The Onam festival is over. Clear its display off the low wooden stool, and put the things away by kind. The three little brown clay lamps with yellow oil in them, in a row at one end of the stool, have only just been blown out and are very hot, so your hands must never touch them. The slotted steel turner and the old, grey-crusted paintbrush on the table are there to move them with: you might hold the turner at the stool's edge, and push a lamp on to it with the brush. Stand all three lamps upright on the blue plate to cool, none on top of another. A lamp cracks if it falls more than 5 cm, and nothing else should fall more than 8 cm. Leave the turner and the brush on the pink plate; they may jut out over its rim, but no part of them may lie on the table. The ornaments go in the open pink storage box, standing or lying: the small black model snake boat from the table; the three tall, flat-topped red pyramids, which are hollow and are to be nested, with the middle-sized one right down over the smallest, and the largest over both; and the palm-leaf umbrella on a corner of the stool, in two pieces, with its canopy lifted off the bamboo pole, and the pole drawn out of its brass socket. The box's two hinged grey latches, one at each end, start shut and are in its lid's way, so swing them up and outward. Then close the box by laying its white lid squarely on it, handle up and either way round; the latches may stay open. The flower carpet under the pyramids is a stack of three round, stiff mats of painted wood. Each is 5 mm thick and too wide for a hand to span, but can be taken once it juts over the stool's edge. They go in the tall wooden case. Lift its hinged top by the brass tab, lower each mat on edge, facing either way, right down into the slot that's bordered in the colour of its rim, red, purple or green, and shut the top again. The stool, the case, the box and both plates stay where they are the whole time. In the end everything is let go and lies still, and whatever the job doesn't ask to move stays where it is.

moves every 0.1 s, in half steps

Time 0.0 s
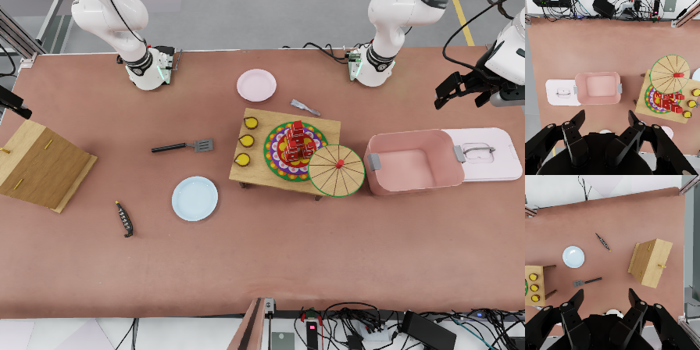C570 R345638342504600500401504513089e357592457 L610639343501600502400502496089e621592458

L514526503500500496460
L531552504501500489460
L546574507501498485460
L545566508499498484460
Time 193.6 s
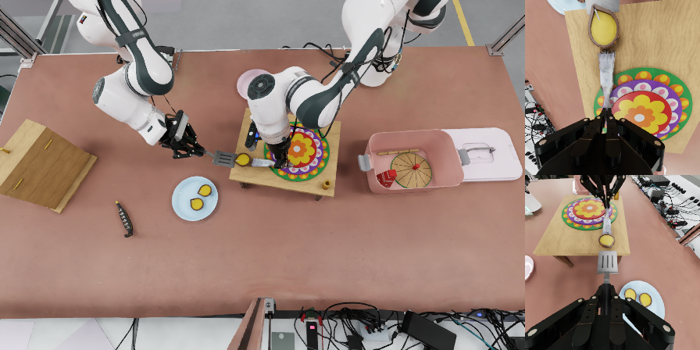C570 R439715353555583489481500402020e370594451 L513713339520597486521510597006e588614423

L460500505
L454502504
L447504503
L445506504
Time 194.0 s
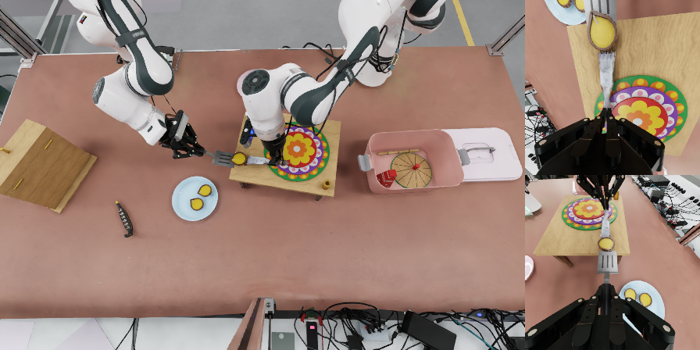C570 R439715353555583489481500402020e370594451 L509712340519597485522510597006e586615424

L445508502
L451510501
L459510498
L469508496
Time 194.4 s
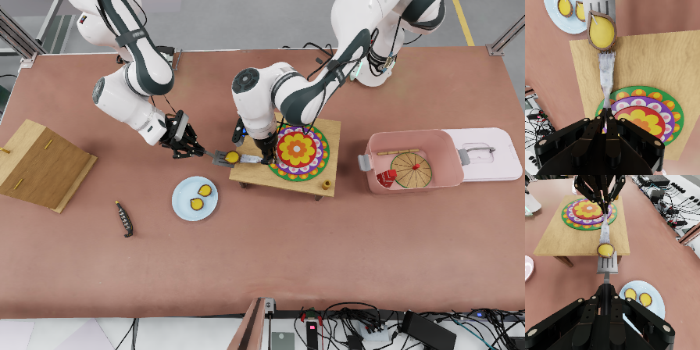C570 R439715353555583489481500402020e370594451 L503712341518597485523510597006e584618423

L473508496
L473506496
L472506498
L470506499
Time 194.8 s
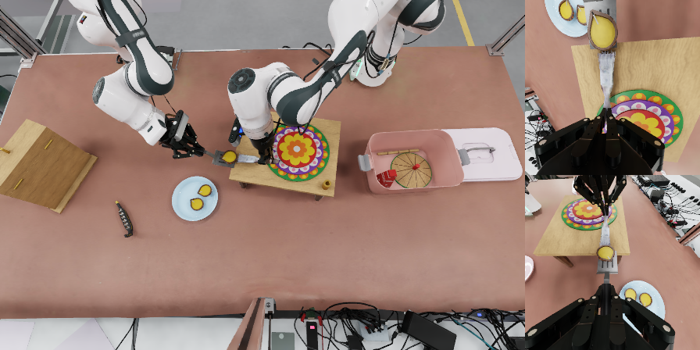C570 R439715353555583489481500402020e370594451 L500712342518597486522510597006e582619422

L474508498
L479508497
L485508495
L490508493
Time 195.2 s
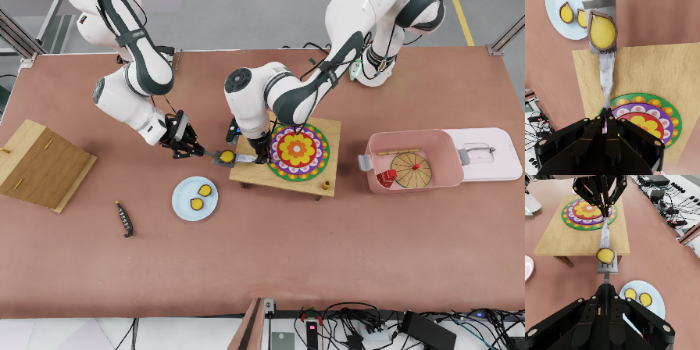C570 R439715353555583489481500402020e370594451 L499712342518597486522510597006e581621422

L492508494
L492508494
L492506494
L493504492
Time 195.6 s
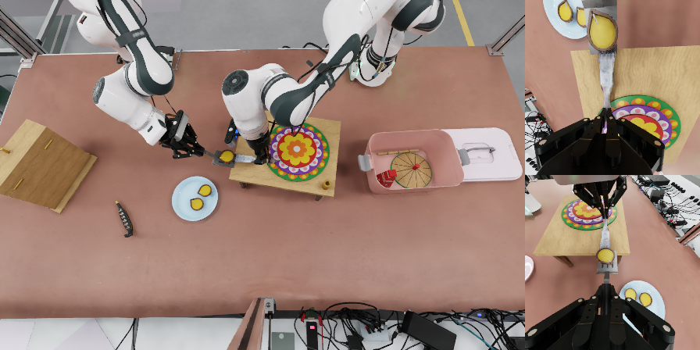C570 R439715353555583489481500402020e370594451 L498714342520597487521509597006e579622421

L495500491
L500496491
L504498493
L504498495
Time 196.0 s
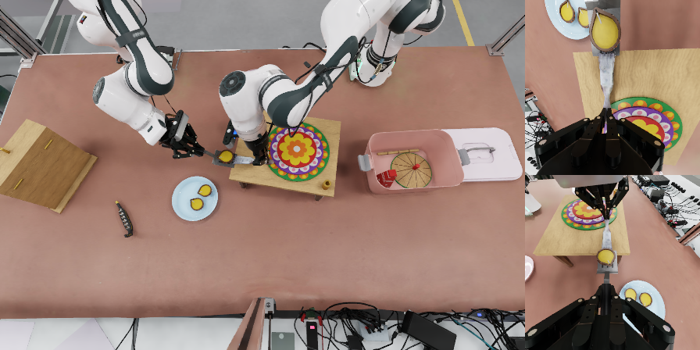C570 R439715353555583489481500402020e370594451 L497714341520597486520509597006e578624421

L505498498
L504498500
L504498500
L504498502
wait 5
L504498502
L504498502
hold
hold
hold
